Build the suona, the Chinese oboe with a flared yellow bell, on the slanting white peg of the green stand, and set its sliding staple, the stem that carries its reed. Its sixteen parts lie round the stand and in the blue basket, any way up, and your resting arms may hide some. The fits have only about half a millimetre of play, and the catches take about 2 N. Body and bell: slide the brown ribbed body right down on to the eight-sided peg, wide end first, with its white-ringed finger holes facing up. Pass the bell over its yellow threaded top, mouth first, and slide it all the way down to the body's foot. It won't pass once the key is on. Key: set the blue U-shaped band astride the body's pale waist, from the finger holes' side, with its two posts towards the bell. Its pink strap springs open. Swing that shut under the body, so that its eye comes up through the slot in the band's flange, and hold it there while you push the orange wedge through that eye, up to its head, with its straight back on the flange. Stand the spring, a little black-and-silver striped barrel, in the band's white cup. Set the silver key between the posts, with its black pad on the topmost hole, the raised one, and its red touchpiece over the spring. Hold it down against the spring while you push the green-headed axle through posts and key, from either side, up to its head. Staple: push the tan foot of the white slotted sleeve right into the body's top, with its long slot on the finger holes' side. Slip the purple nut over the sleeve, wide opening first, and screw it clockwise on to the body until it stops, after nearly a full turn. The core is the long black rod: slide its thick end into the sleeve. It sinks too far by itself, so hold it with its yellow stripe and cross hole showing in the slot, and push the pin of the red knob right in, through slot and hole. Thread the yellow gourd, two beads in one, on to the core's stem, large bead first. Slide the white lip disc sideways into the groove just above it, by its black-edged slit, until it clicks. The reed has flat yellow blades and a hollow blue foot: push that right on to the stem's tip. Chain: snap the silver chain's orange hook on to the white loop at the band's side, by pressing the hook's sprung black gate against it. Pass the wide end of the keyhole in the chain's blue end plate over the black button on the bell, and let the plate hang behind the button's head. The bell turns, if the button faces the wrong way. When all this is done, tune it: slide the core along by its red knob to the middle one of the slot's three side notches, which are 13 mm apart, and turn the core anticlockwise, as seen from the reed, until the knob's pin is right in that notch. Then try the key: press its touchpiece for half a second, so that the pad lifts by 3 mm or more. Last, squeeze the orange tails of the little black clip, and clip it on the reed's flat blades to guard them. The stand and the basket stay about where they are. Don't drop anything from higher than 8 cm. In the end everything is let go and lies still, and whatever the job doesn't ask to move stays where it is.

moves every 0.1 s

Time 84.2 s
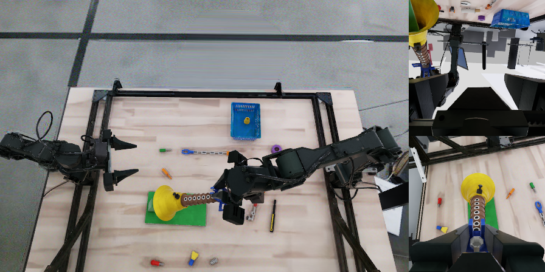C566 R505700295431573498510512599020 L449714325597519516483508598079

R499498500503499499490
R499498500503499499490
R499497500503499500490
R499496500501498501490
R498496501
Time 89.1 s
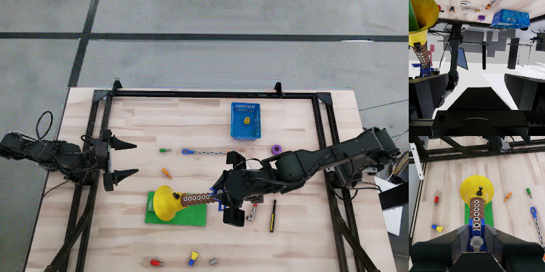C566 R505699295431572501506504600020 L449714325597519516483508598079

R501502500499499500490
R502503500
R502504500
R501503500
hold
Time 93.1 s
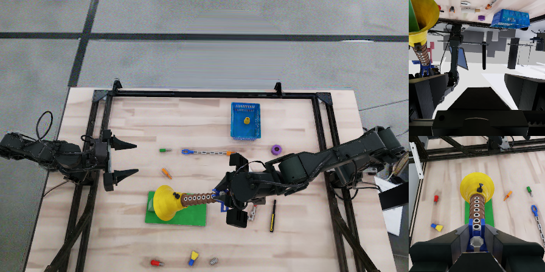C566 R506701295430571501506505600020 L449714325597519516483508598079

R499503500500500500490
R499504500
R500505500
R500504500
R501505500
R501505500
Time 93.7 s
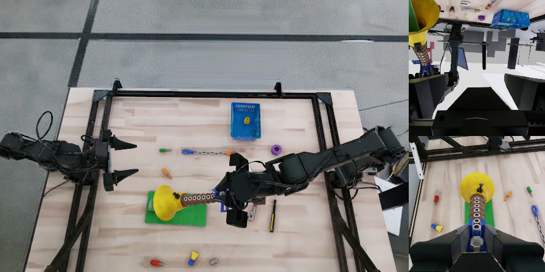C566 R506701295429571501506505600020 L449714325597519516483508598079

R500504500
R501504500
R501504500
R500504500
R501504500
R500504500
R500504500
R500504500
R501504500
R501504500
R501505500
R500504500
R500504500
R500504500
R501504500
R501503500
R500502500502499499490
R500502500
R500501500502499499490
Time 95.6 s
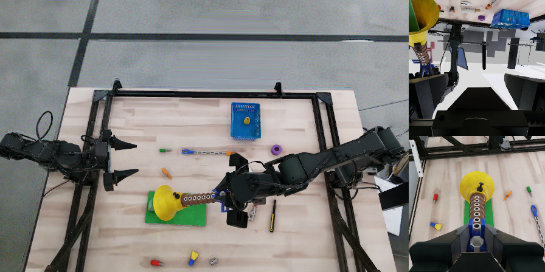C566 R507702294430571501505503600020 L449714325597519516483508598079

hold
R500500499502499500490
hold
R500500500502499500490
R500500500
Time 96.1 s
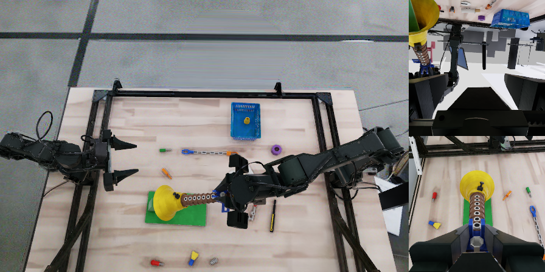C566 R507702294430572502504501600020 L449714325597519516483508598079

R500501500500499500490
hold
hold
R500501499
R500502500
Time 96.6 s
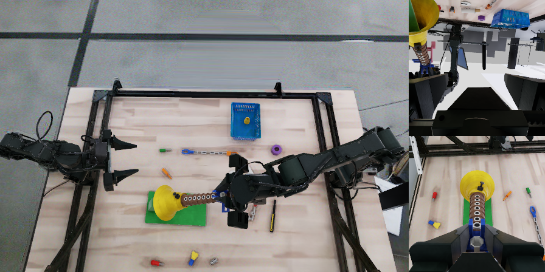C566 R507702294430572502503501600020 L449714325597519516483508598079

hold
hold
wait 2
R501502500
R501502500
R501503499
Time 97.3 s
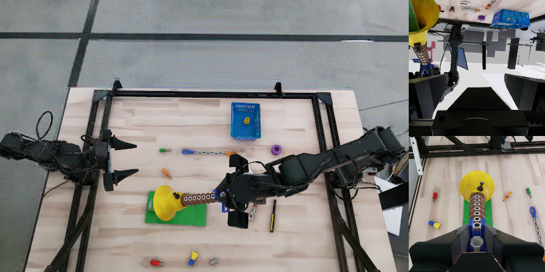C566 R507702294430571502503501600020 L449714325597519516483508598079

R501503499
R501503500
R501503501
R501503500
R501503500
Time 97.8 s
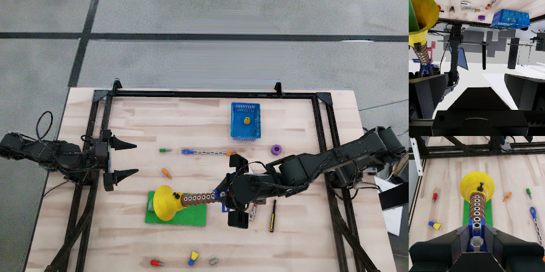C566 R507702294429571502503501600020 L449714325597519516483508598079

R501502500
R501502500
R500502500
hold
R500502500
R501502500
R501502500
R501503500
R501503500
R501502500502499499490
R500503499504499499490
hold
R500502500
R501502500498500499490
R501502500497501499490
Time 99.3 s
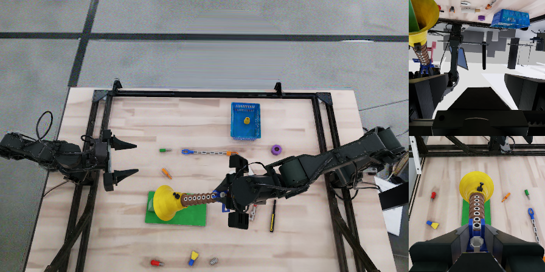C566 R507702294429571503503499600020 L449714325597519516483508598079

R501503500
R501503500
R501503500
R500502500
R500502500
R501502500
R501503500
R501503500
R501502500
R501503500
R501503500
R500502500
R500502500
R500500500500500499514
R499497501500500499511
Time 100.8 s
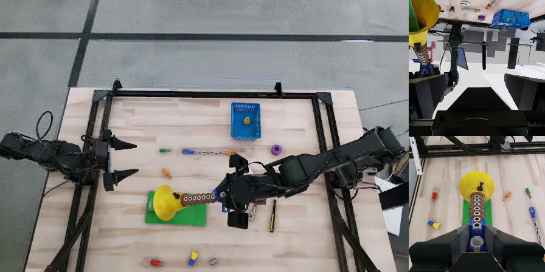C566 R507702294430571502503500600020 L449714325597519516483508598079

R499497500500500500509
hold
hold
hold
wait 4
R504495499 L502504501502503503500
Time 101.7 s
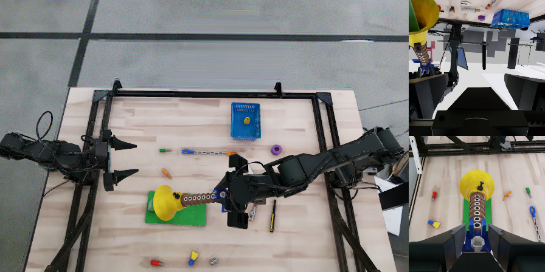C566 R507702294430572502503500600029 L449714326597519516482508598079

R508492500 L504508501503506507500
R511489499 L505510500504508509500
R508491499 L503507499503506506500
R507491499 L503507501503506506500
R508490500 L504510501503507507500
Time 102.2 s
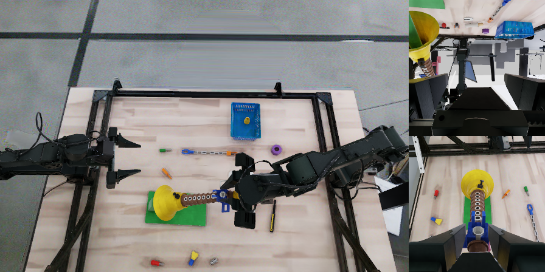C566 R511698294431572502503500600029 L451719326595530507492501600079

R510488500 L505510501503508508500
R508492500 L504508500502506506500
R504495500 L504508501503507507500
L505512501505509510500
L505510502504508509500
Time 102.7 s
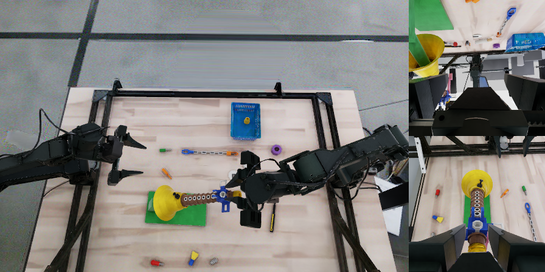C566 R514695294430572502503500600029 L453724327590544497506495600079

L505511501504508509460
L505512502504508510460
L504511501504508509460
L504511501503508509472
L505513502503509510484
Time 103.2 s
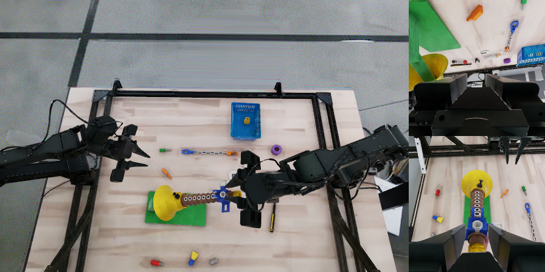C566 R514695294430572502503500600029 L455729328581558488520491597023

L504512502503508509494
L505511502505509509500
L507512502506510511500
L505507502504507507500
L504508502503507507500
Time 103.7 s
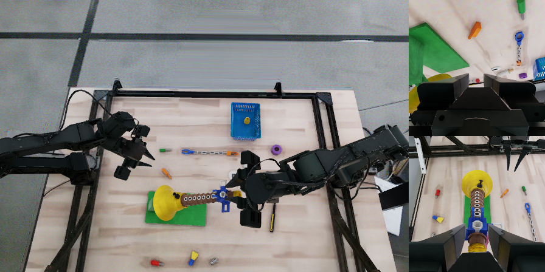C566 R514695294430572502503500600029 L457735329568571482536489593021

L504512503504508510500
L504511501504508509500
L504510502504507508500
L504512502503508509500
L504510502503508509500
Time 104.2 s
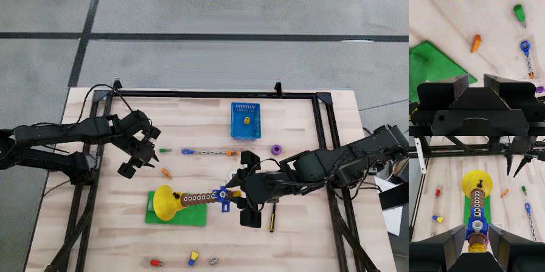C566 R514695294430572502503500600029 L458741330553582478550490586021

L504510502503507509500
L504509502504506508500
L504509502504506507500
L503508501503506506500
L503507501502505506500
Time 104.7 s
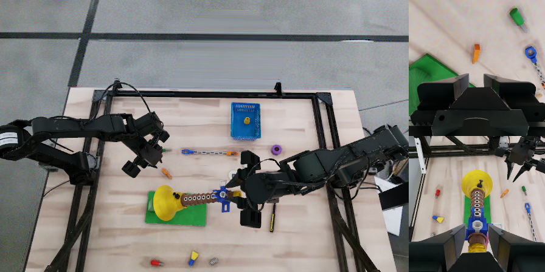C566 R514695294430572502503500600029 L460745330540589477560493579021

L502506501502504506500
L502506502502504505500
L502505501502504504500
L502505501502504504500
L501505501501503504500
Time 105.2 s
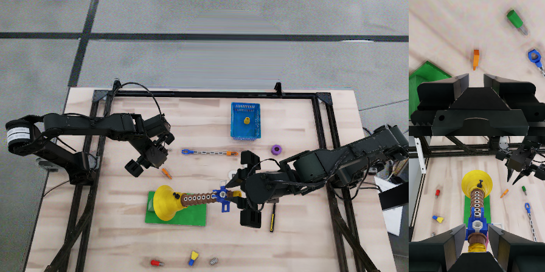C566 R514695294430572502503500600030 L461748331531592478566496575021

L501503501501502503500
L501504500501502503500
L501504501502503503500
L501504501502503503500
L501503501501503503500
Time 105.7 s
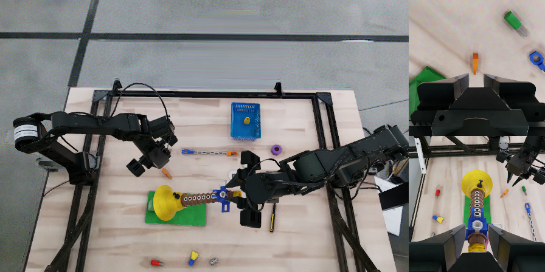C566 R514695294430572502503500600030 L461749332526594478569498572021

L501504501501503504500
L502504501501502503500
L501504501502502503500
L501503501501503503500
L502503501501503503500
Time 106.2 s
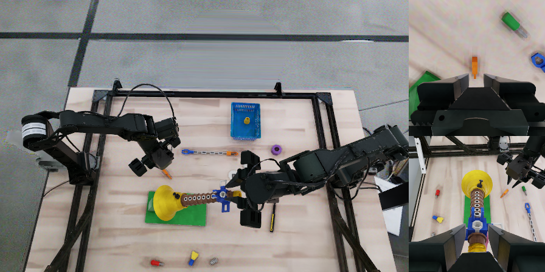C566 R514695294430572502503500600030 L462751332519596479573500568021

L501503500
hold
hold
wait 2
L500504499
L499508499
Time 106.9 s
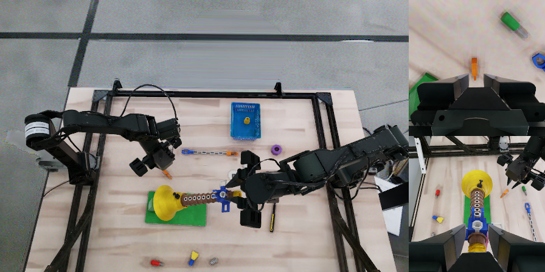C566 R514695294430572502503500600030 L462753332518596479574501568021

L499510498
L499509499
L500508499
L500507499
L499505499
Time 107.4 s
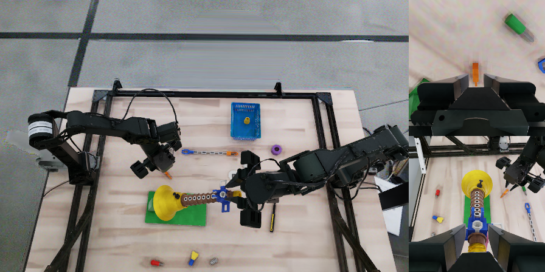C566 R514695294430572502503500600030 L462756331518596479574501567021

L499504499
L500504499
L501505500
L501505499
L500505499500499500500
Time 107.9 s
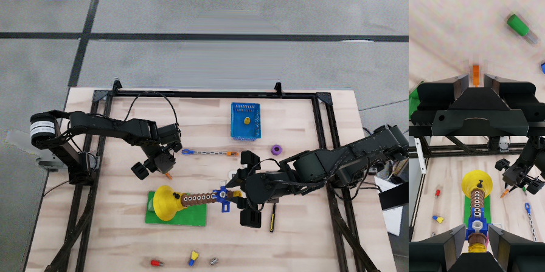C566 R514695294430572502503500600030 L462759331518596479574501568021

L500505499
L500503500
L500503500
L500504499
L500505499
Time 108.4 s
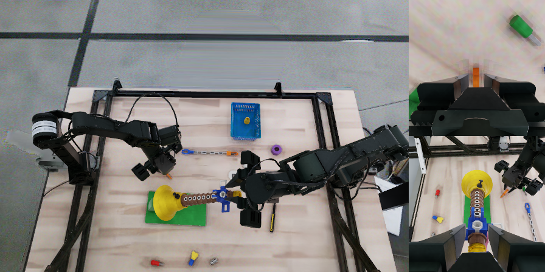C566 R514695294430572502503500600030 L462760331518596479573500568021

L500504499
L500504499
L500504499
L500504499
L500503500
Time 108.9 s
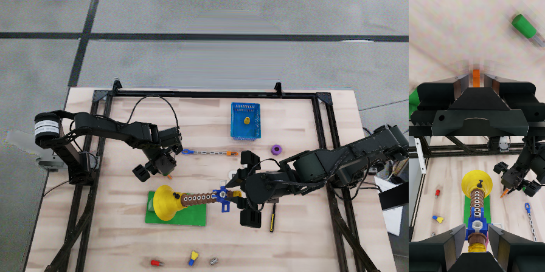C566 R514695294430572502503500600030 L463762330518596479573500568021

hold
hold
hold
hold
L499500499500500500479
L499500500500500500479
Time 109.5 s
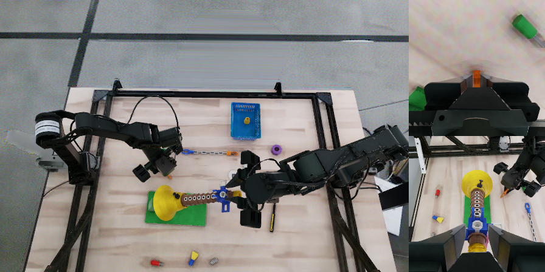C566 R514695294430572502503500600030 L462762330518596479573501568009

L500500500500500500490
L500500500500500500492
L500500500500500500492
L500500500500500500492
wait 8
R502497502499502502500 L500494500
R504492504497504505500 L500488500
R505492505496505506500 L500485500
R505492505495505506500 L500485500
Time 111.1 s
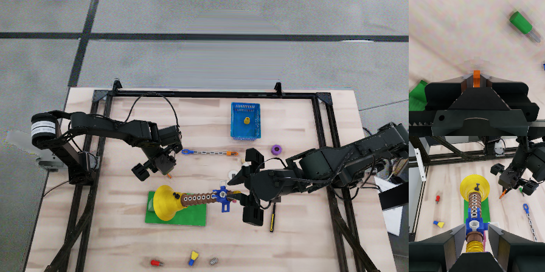C566 R515692295426567503509504600030 L462758330518596479573501568009

R505493505496505506500 L503486499501499499492
R505494505496504506500 L507487498502499498492
R505494505496504505500 L509488498503498498492
R505494504496504505500 L509488498503498498492
R505494504497504505500 L508487498503498498492
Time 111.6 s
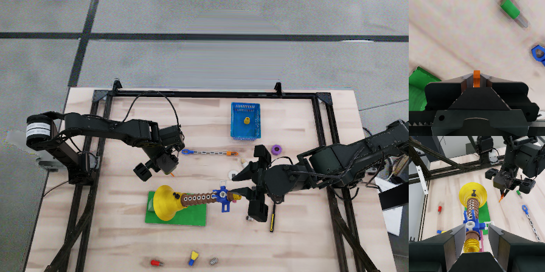C566 R518689298420560505515512598030 L466752329521596484572496570009

R503497503498503503500 L505492499
R503497502498502503470 L505492498501499498492
R504497503498502503470 L506490497501499498492
R504497503498502503482 L508487496502499497492
R504497503497502503500 L508487496502498497492
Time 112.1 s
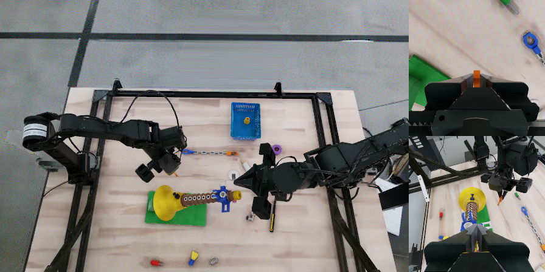C566 R520687299417556506518517597000 L469747328525596487570491571009

R504497504497503504500 L508487497502498497492
R503497504497503504500 L508487497502498497492
R504496503497503504500 L508487496502498497492
R503497502498502502500 L505491498
R502498502498502502500 L504491497501499498492
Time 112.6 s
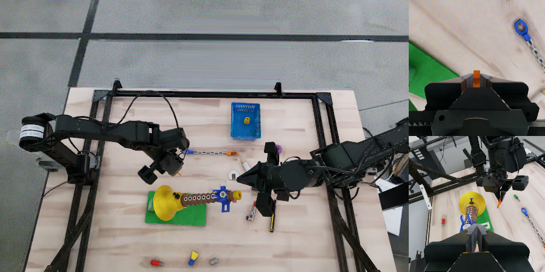C566 R521685301415552507522522595000 L473742326529595490567487573009

R502499502498502503500 L504489496502499497492
R503500503497502504500 L506486495502499497492
R504499503497502504500 L506486496501498497492
R504500503498502503500 L506486496501498497492
R503500503497502503500 L506487495501498497492
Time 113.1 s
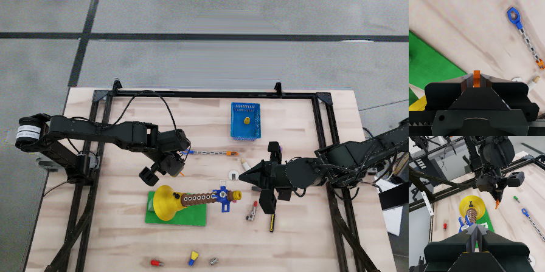C566 R523685303412547509524527593000 L476736324534594493565481574009

R503500503497502503500 L505486495502498497492
R503499502498502503500 L504488496501498497492
R502503502498502503500 L504488496501498497492
R502506502497502503500 L504487496501498497492
R502507502497502503500 L504486494500498496492
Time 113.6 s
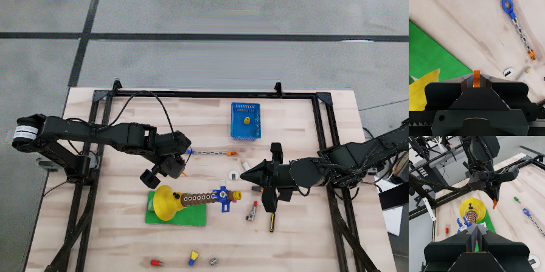C566 R524686304410543509525532591000 L478730322538592496562477575009

R502506502497502503500 L504486494500498496492
R502506502497502503500 L504486495501498496492
R502507502497502504500 L504485495501498497492
R502506503497502504500 L503486495501498497492
R502506503498502503500 L503487496500499497492
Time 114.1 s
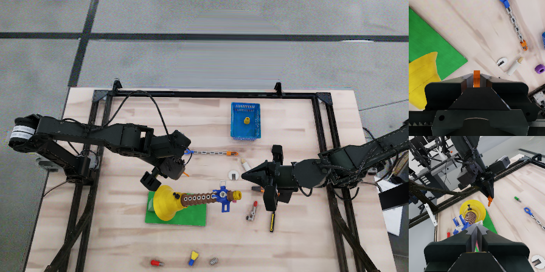C566 R525690305408538511526539588000 L480723319544590499557472577009

R501509501 L502488496500499496492
R500512500499501501500 L502486494500498496492
R500514500 L502486494500498496492
R500515500499500501500 L502486494500498497492
R500515500499500501500 L501486495500498497492
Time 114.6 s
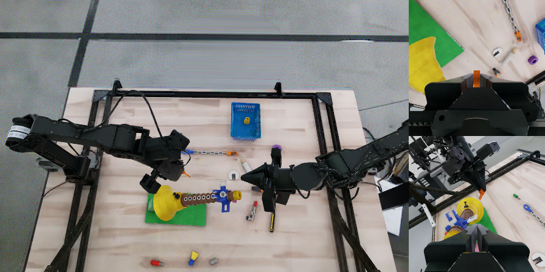C566 R526696306408536512527541587000 L481717317550587500554469579009

R500514500499501501500 L501485495500498496492
R500514500 L501485495500498496492
R499513500499501501500 L502487495500499497492
R500513500 L501487495499498497492
R501513500 L500487495499498496492
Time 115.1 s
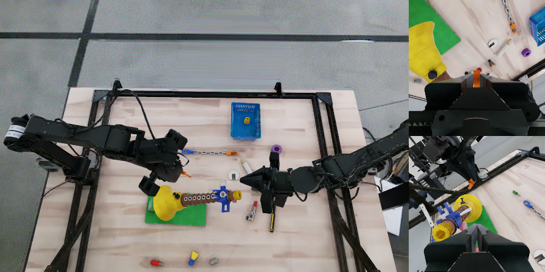C566 R526701306407535512527543586000 L482711314554584502550467580009

R501514501 L499486495499498496492
R501514501 L500486494499498496492
R501514500 L500485494499498496492
R501514500 L499486494499499496492
R501513500 L499485495499499496492
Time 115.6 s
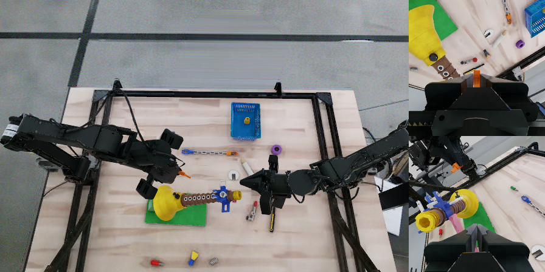C566 R526709306407535512528543586000 L482703311560580502545464582009

R501512500 L500487495499499497492
R502510500 L500488495499498497492
R502510501 L498487495498498496492
R502510501 L498486495498498496492
R502510501 L498486494498498496492
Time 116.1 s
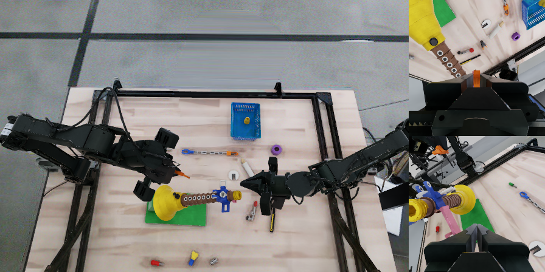C566 R527714307407535512528543586000 L482697309565576502540464584009

R502509501 L498486494498498496492
R502510501 L498486494498498496492
R502510501 L498485494498498496492
R501508500 L498487495498498497492
R497505500 L498488495497498496492
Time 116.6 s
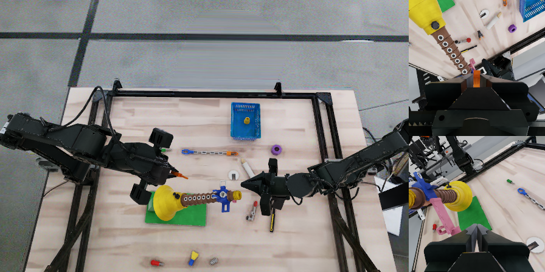C566 R528718307407535513528543586000 L481690306569572502535464587009

R494504500 L498487495497498496492
R492503501 L498486494497498496492
R491503501 L498486494497498496492
R491503501 L497486494496498496492
R492502500 L497486494496497495492
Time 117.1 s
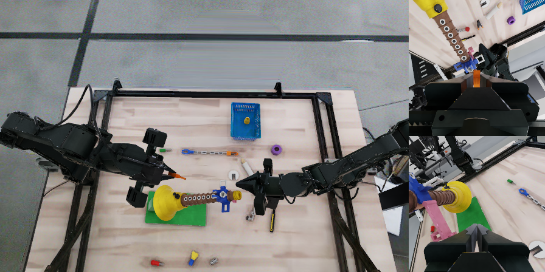C566 R524720308407535513528543586000 L481683303574567501529467590009

R493502500 L498487495497498496492
R496501500 L499488494497498496492
L499487493495497495492
L498487491494497495492
L498485492494497495492
